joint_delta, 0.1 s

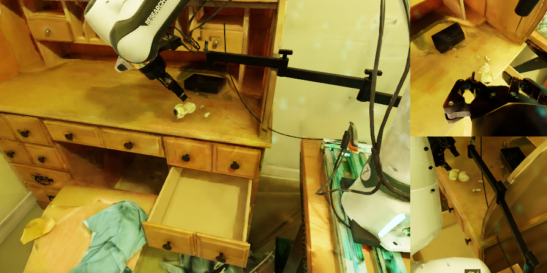R joints -17 35 4 -97 -33 109 -42, 548 -257 131, -39 -42 -82, -73 68 0, 76. Camera 282 418 509, 20 -77 -61, -97 -25 0

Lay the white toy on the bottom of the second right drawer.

R501506497508503503493501
